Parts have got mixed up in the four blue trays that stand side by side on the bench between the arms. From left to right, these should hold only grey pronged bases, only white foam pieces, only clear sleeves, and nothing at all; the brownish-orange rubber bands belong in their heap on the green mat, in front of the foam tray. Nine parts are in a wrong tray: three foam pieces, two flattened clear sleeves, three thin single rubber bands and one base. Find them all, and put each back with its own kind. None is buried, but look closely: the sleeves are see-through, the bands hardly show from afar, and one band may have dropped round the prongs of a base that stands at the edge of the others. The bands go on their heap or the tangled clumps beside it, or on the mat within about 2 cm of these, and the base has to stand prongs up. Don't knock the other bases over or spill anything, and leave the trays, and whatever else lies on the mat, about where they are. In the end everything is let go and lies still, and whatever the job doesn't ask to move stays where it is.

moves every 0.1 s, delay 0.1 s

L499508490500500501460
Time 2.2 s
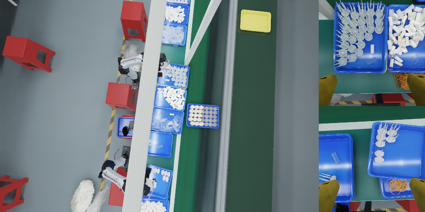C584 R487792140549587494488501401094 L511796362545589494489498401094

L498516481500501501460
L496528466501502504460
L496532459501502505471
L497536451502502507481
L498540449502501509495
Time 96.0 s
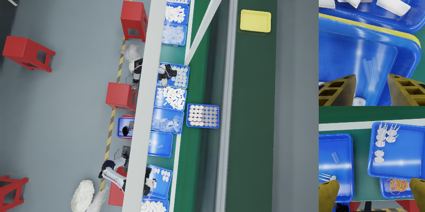C584 R487792140549587494488501401094 L510854360484599497402484490042

L501520500
L502515500
L501514500
L500515500
L500516500
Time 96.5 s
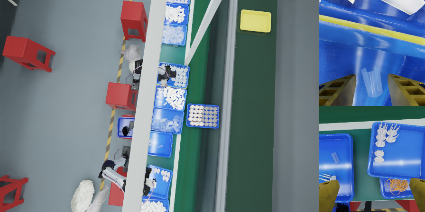C584 R487792140549587494488501401094 L510860360485599498402485490042

L500516500
L500519500
L500518500501500492495
L498518500502500485495
L498518500502500487494
L499516500501500493494
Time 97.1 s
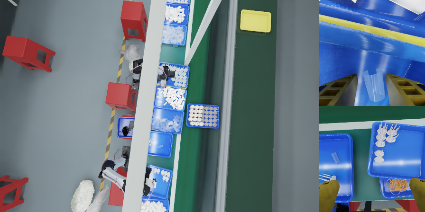C584 R487792140549587494488501401094 L511861360496600498401496490037

L498515501501500499494
L495515501501500501494
L493515500501500502494
L493515500501500502494
L493515500501500502494
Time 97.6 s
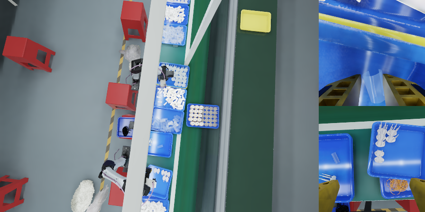C584 R487792140549587494488501401094 L511861360500600498401500490027

L493515500501500502494
L493515500501500502494
L493515500501500502494
L493515500501500502494
L494515500501500502494
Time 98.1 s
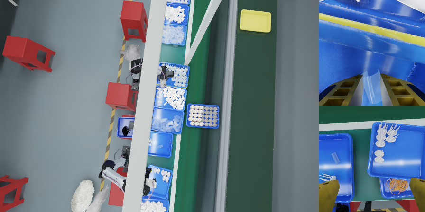C584 R487792140549587494488501401094 L511861360500600498401500490021

L494515500501500502507
L494515500
L494515500
L494505500
L494496500
L495479500
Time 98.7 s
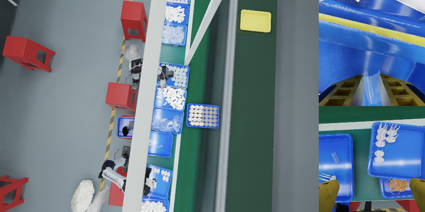C584 R487792140549587494488501401094 L511861360500600498401500490020

L496462500
L498448500500500500507
L497441499
L492447498500500500507
L500500500500500500500
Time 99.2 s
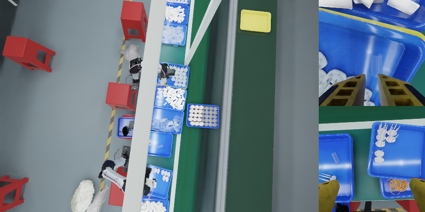C584 R487792140549587494488501401094 L513847360501600499401501490016

L500500500500500500507
L501505500
L503497500500500498507
L503496500
L502497500500500498507
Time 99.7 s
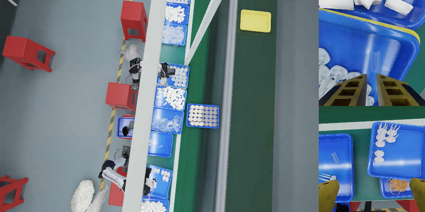C584 R487792140549587494488501401094 L513845360500600499400500490012

L502497500
L503497500500500498507
L502497500
L502497500500500498507
L502497500
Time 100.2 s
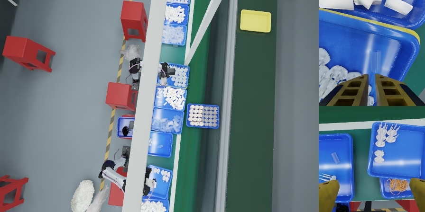C584 R487792140549587494488501401094 L513845360500600499400500490008

L503497500500500498507
L503497500
L502497500500500498507
L502497500
L502497500500500498507
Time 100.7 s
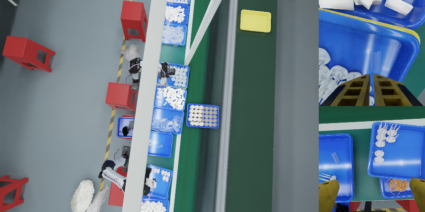C584 R487792140549587494488501401094 L513845360500600499400500490004

L502497500
L502497500500500498507
L502497500
L502497500500500498507
L502497500
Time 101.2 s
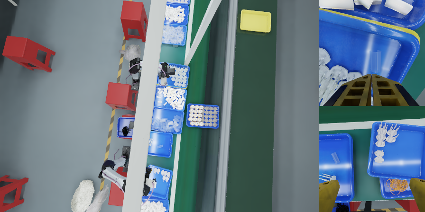C584 R487792140549587494488501401094 L513845360500600499400500490000

L502497500
L502498500
L502499500
hold
hold
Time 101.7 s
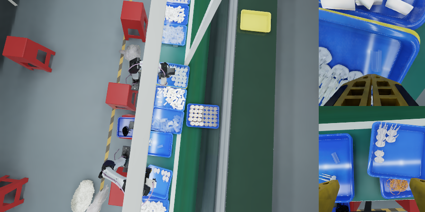C584 R487792140549587494488501401094 L513845360501600499400501490000

hold
L499505501500502500537
L497511503500503500537
L496519504500507500520
L493526504500509502500
L494529502500511502500
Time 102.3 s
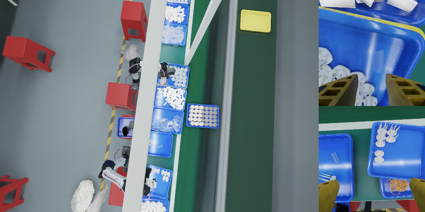C584 R487792140549587494488501401094 L513847361503600499400502494037

L497530500500511501500
L498531500500509501500
L498532500500506502500
L498529500500503503500
L497527499500502503500
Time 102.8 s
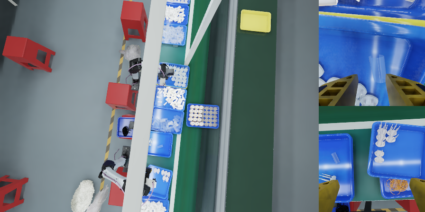C584 R487792140549587494488501401094 L513855362504600499400504504037

L496524499500501503500
L494523499500500504500
L493523499500500504500
L492523499500500505500
L491524499500500505500
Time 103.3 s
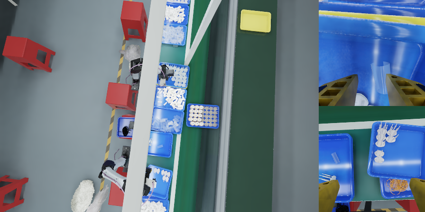C584 R487792140549587494488501401094 L514859362505600499400505505037

L491525499500500505500
L491525499500500505500
L491524499500500505500
L491524499500500505500
L491524499500500505500
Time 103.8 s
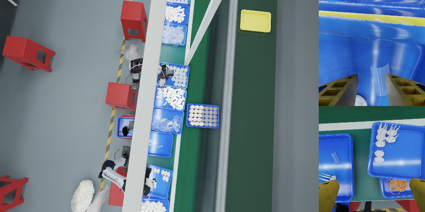C584 R487792140549587494488501401094 L513860362505600499400505505037

L491524499500500505495
L491524499500500505495
L492523499500500505494
L493523499500500504494
L493523499500500504494
L495523499500500503494
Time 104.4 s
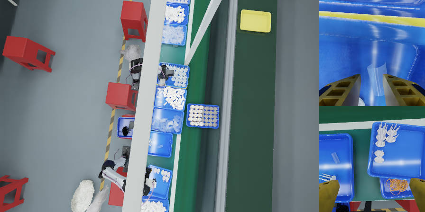C584 R487792140549587494488501401094 L512860362503600499400503505028

L496523499500500503494
L496523499499500503494
L498522499499500502494
L498523499499500502494
L499523499499500502494
